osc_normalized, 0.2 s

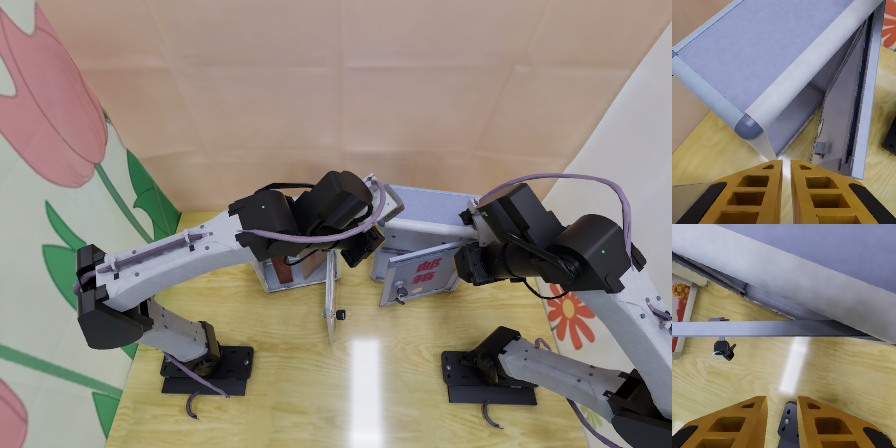R 132 -215 270, 37 23 -90, 29 -95 -12, 14. L 175 -48 294, 38 -61 -70, -84 -54 1, 3. Camera -163 1 873, 53 3 -85, 3 -100 -2

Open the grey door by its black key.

[0.054, -0.093, -0.096, 0.017, -0.200, 0.014, 0.86, 0.003, -0.072, -0.130, 0.015, 0.010, -0.002, 0.95]
